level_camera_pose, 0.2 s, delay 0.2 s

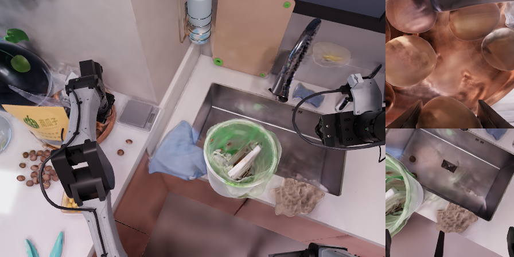R 325 527 265, -4 89 45, 99 -2 12, 98. L -337 779 454, -23 95 21, 30 -14 94, 45. Camera 842, -2 89 45, 100 2 0
R581632316496589545599498512098 L416695363477595521530486594045

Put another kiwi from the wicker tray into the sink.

L419677359475594523540488591043
